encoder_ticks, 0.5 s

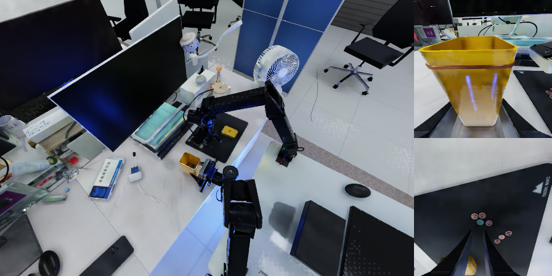R joints 22 124 100 -65 0 -58, 385 -142 21, -2 -1 -100, 99 -16 -2, 19. L joints -58 127 44 71 -64 -12, 342 42 38, 98 12 -15, 12 -99 0, 58. Camera 153 222 735, 29 -44 -85, -83 -55 0
2302,3455,3186,1309,2044,1392,19,1382,3492,2544,2855,1316,1912,58

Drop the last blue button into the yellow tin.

2321,3485,3216,1309,2045,1411,18,1383,3499,2542,2853,1329,1916,18
